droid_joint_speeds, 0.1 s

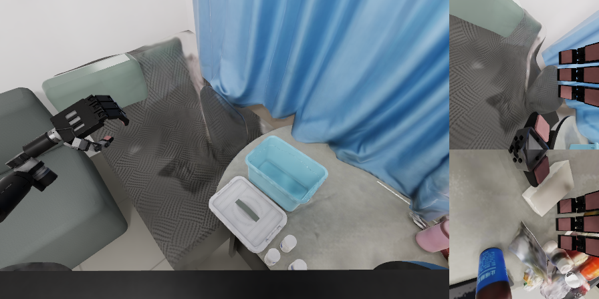R joints 83 -72 -125 -80 -69 102 88, 157 -638 25, 61 -36 -71, -50 -87 0, 65, tips -28 91 161, -19 156 182, -24 180 159, -22 199 131. L joints 28 62 166 16 166 -79 -37, 703 439 282, -10 -85 -51, -96 22 -17, 69, tips -26 -97 158, -16 -169 179, -23 -192 155, -23 -209 125. Torso joints 10. Base. Camera 114 1 917, 61 -1 -79, 0 -100 1

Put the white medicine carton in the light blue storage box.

[-0.01, 0.03, -0.03, -0.02, 0.00, -0.03, 0.01, 0.78, -0.003, 0.007, -0.021, -0.080, -0.153, -0.137, -0.127, -0.437, -0.371, -0.133, -0.448, -0.353, 0.00, 0.00, 0.00, 0.00, 0.00, 0.00, 0.00, 0.44, 0.000, 0.000, 0.000, 0.000, 0.000, 0.000, 0.000, 0.000, 0.000, 0.000, 0.000, 0.000, 0.000, 0.000, 0.000, 0.00]
